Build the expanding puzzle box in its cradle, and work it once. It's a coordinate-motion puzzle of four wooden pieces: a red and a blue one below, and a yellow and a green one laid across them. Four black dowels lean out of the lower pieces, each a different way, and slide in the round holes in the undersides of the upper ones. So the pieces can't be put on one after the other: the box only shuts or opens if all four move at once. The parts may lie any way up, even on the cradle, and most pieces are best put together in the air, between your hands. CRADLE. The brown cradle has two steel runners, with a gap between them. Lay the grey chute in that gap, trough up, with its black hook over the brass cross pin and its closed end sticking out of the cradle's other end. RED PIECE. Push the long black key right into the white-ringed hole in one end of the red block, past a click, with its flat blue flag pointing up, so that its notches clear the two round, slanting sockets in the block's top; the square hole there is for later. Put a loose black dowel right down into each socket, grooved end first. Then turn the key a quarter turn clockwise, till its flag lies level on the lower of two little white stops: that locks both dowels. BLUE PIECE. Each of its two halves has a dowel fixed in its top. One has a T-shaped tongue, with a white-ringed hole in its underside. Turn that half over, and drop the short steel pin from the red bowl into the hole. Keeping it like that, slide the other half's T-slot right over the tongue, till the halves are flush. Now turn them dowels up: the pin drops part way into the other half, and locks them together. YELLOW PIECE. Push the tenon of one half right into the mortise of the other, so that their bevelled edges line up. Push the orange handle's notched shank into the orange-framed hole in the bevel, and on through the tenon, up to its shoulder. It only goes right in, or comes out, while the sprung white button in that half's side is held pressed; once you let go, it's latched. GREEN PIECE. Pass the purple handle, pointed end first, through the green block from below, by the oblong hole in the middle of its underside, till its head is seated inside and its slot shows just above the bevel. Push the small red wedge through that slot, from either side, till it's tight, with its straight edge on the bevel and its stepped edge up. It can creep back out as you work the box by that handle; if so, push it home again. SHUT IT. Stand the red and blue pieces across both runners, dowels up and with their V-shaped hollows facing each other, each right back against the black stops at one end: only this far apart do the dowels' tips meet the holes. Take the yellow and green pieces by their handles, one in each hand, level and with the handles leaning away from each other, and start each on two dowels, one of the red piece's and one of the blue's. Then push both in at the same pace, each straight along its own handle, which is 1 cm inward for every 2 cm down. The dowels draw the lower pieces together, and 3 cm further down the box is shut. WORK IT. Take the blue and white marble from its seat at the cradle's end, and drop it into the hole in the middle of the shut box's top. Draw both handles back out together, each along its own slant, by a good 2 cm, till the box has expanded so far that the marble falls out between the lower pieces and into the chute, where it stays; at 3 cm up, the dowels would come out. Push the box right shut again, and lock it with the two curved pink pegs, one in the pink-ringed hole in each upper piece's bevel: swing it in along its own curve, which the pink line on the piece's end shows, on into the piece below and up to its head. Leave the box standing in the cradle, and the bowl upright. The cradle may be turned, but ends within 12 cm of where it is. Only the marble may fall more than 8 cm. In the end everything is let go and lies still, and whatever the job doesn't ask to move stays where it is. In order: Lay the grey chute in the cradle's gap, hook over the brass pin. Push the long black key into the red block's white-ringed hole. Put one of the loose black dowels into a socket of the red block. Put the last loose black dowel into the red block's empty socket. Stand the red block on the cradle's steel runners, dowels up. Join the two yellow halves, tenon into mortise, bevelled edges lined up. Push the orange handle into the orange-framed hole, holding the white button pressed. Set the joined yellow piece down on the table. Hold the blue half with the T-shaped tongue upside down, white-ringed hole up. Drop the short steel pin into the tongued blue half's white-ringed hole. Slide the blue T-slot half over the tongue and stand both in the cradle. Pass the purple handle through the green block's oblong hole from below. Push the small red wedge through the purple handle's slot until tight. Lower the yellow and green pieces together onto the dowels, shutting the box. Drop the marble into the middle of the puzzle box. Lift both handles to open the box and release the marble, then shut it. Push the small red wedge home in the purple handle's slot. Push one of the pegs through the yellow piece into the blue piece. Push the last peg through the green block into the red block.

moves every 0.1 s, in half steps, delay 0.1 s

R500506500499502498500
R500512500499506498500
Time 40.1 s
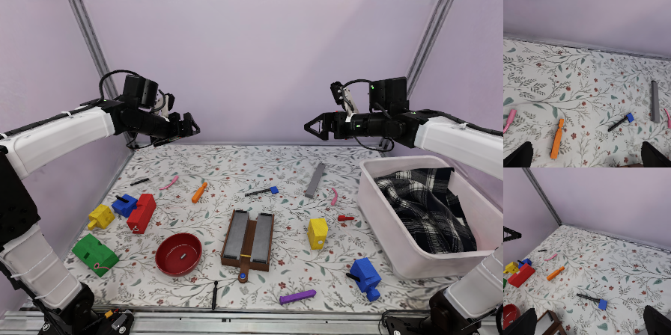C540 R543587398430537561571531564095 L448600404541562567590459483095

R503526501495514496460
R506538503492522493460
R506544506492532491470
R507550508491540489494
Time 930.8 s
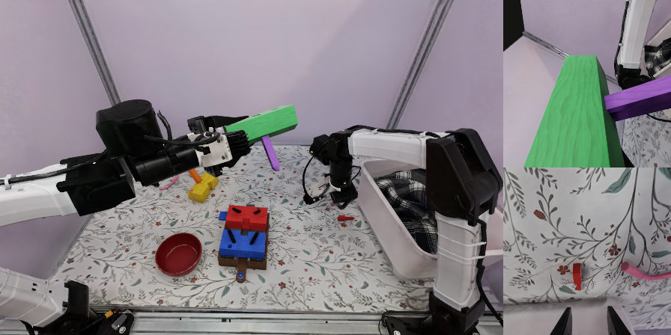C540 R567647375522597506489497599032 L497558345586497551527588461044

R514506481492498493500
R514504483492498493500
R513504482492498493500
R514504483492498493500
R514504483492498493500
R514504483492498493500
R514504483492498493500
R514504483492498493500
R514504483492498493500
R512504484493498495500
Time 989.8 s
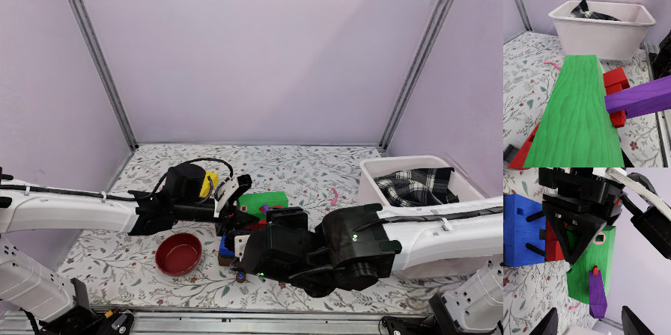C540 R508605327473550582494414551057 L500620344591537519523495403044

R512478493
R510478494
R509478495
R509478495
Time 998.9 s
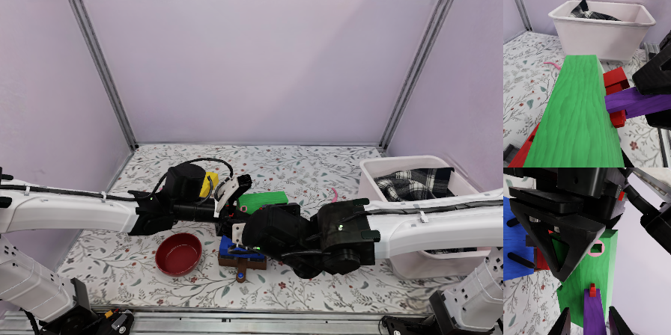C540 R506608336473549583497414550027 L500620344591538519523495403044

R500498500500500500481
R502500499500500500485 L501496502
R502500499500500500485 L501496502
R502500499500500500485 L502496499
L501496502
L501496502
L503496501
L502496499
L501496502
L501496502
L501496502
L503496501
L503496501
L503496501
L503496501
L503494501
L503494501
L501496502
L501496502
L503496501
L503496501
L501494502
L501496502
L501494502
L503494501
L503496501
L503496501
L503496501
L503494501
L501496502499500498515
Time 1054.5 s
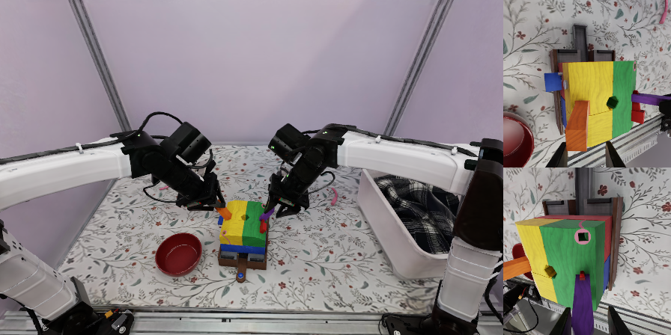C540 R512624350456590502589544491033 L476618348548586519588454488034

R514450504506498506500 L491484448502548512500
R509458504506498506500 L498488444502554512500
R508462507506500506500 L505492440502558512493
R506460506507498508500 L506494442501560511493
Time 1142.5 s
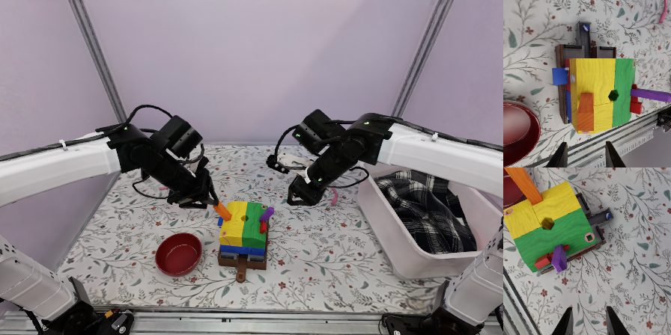C540 R523613352460589522549500587030 L473615347548586518588453491034

R564544558508566493500
R567546559508566493500
R567546559507566492500
R569546558507566492500
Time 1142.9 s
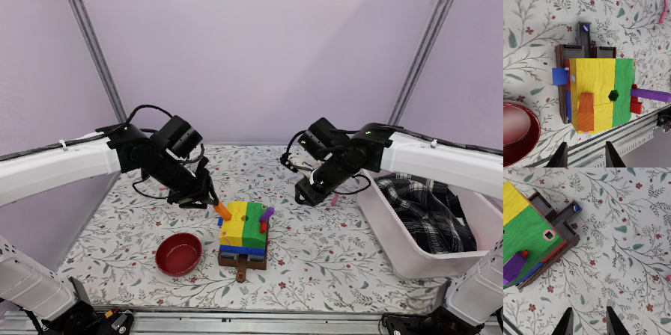C540 R530618358469589533571498570030 L473615347548586518588453491034

R570546555507566492500
R572550551506566490500
R575554552506566490500
R575556552505566488500
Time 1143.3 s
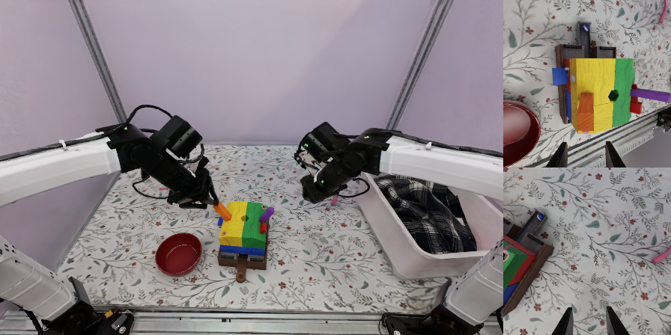C540 R538622365480588543589498545030 L473615347548586518588453491034

R577562551502568487500
R576566549501568486500
R578570546501566486500
R580568545500566484500
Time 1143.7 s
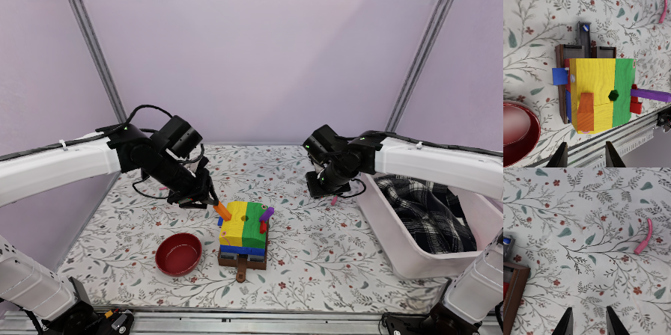C540 R546626371493588548598498518030 L473615347548586518588453491034

R582566544500566484500
R583564543502566483500
R581560542503566485500
R581552542503564485500
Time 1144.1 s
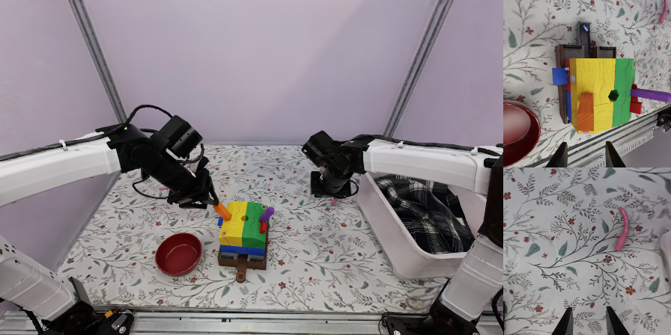C540 R554633377508588547599497489030 L473615347548586518588453491034

R579550543503562485500
R574546541503554485500
R566546532502544483500
R561542523502534483500
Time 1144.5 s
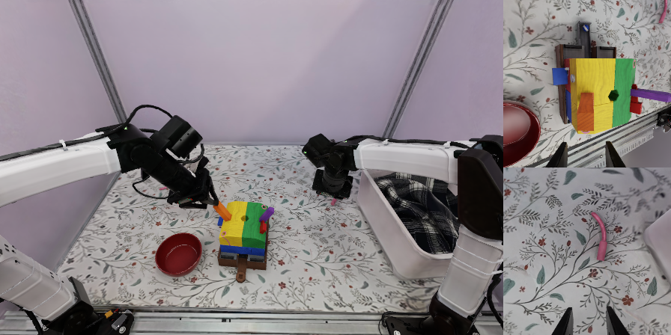C540 R560639382518588544594498466030 L473615347548586518588453491034

R548532517502524483500
R544528517502518483500
R541530516500514484500
R541532516500512484500
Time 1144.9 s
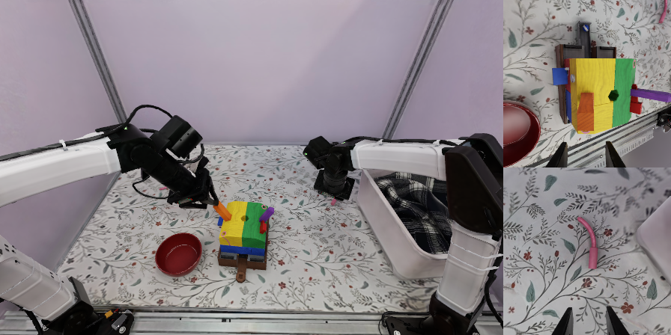C540 R564642384524588542589498455030 L473615347548586518588453491034

R541534516499512482500
R539530513499510482500
R537534509497508483500
R537534509497508483500
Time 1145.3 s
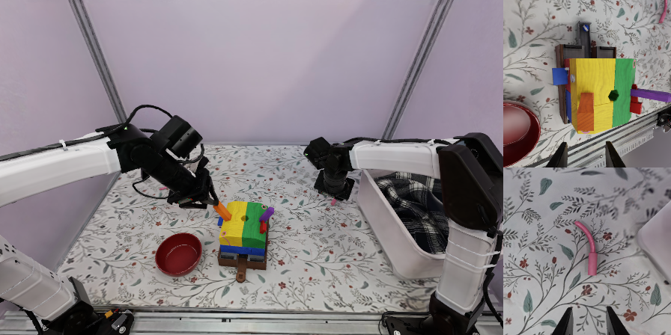C540 R566644386525587542588498452030 L473615347548586518588453491034

R539532508497506483500
R537530505496506481500
R537528500496506481500
R535528497495504480500
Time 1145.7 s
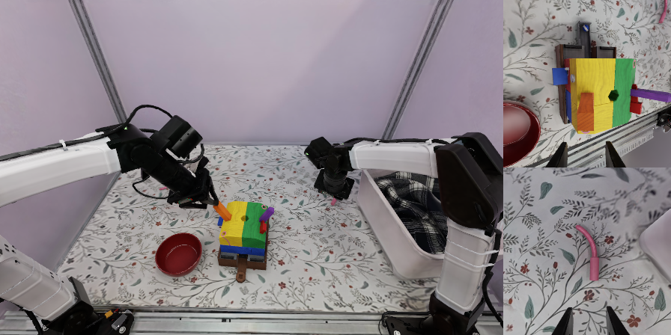C540 R566645388524587543587499451030 L473615347548586518588453491034

R535528497494504481500
R537528496494504481500
R537528496494504481500
R537528496494504481500
R536528494494504481500
R537528496494504481500
R534526495495504482500
R529520495496504484500
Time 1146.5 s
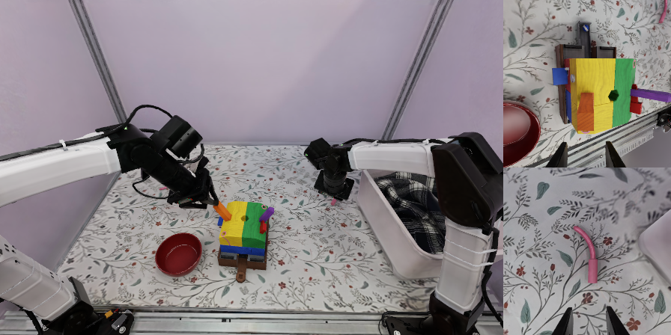C540 R567646388526587542587498451030 L473615347548586518588453491034

R528518493496504484500
R527518494497502486500
R527518494497502486500
R526518493497502486500
R527518492495502487500
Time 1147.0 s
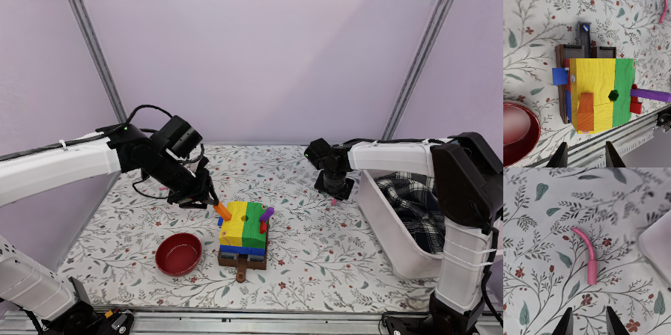C540 R567646388527587542587498451030 L473615347548586518588453491034

R527518492494502485500
R527518492494502485500
R527518492494502485500
R527518492494502485500
R527518492494502485500
R525518491495502487500
R520514491494502490500
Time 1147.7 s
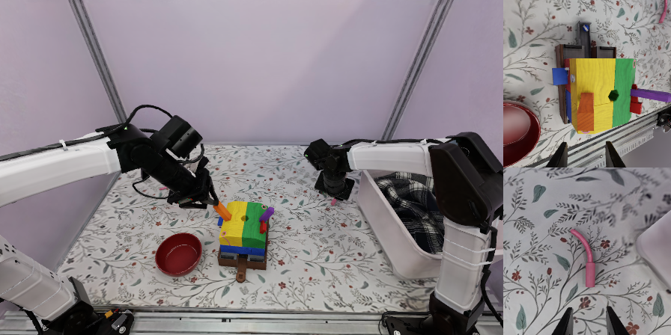C540 R568647388529586542586496450030 L473615347548586518588453491034

R513510490496500493500
R509506492497500495500
R508504493
R507504492
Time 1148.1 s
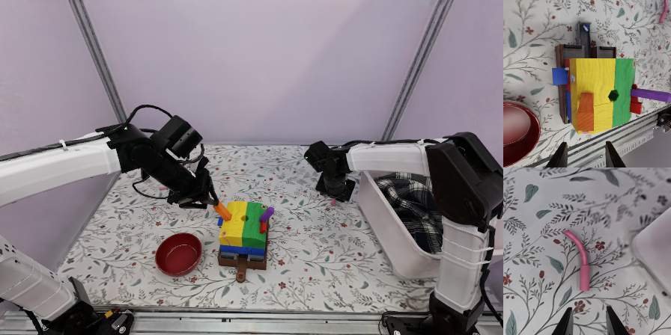C540 R569648388531585542586493449030 L473615347548586518588453491034

R507504492
R507504492
R507504492
R505504493
R505504493
R503502496
R503500496
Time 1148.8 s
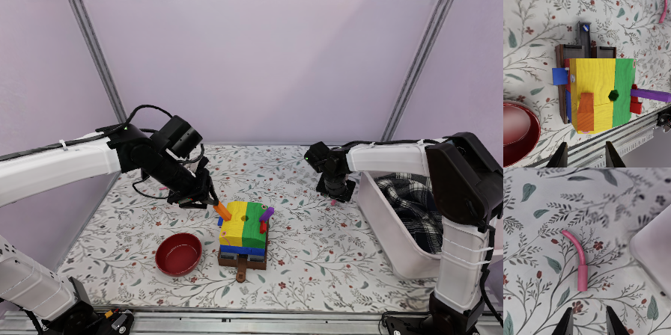C540 R570648388532585541586492449030 L473615347548586518588453491034

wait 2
R500504500
R498508501499502498500
R497520506
R495530512498504501500
R496536518501506502500
R497534523502506503500
R494524526506506506500
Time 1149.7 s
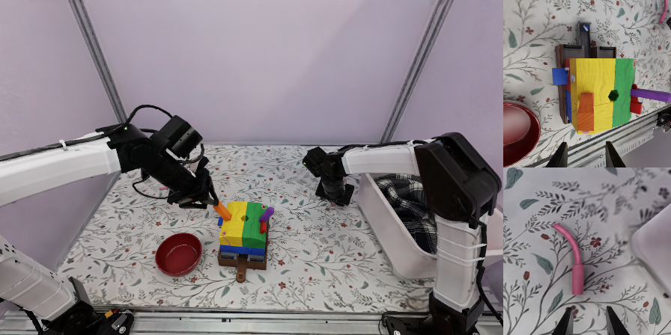C540 R571653387535586537585487449030 L473615347548586518588453491034

R495518528508506507500
R494514526508504507500
R494514526508504507500
R496514521507504505500
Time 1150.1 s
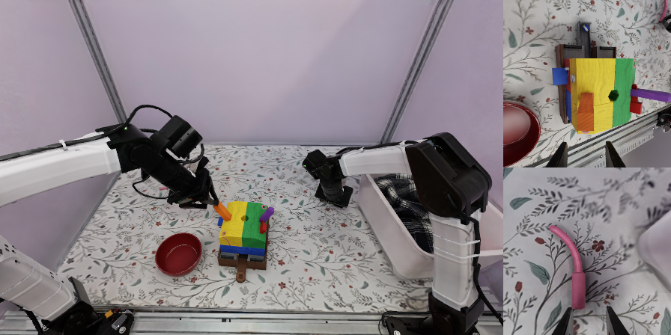C540 R572657389535586537585488448030 L473615347548586518588453491034

R496516521506502506500
R496514518505502504500
R498512517505502504500
R496510514
